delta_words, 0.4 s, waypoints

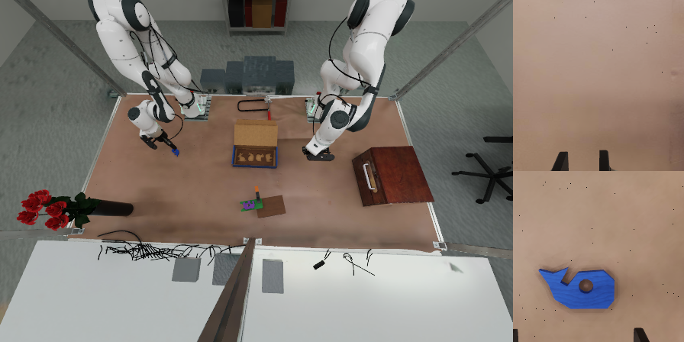R -635 985 521, 0 100 0, -77 1 64, 83. L 306 823 365, 0 100 0, -100 0 2, 26. Camera 1063, -1 95 31, 100 1 0

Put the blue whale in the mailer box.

R left 6 down 57 near 6 tipaway 0 close 1 L right 0 open 1
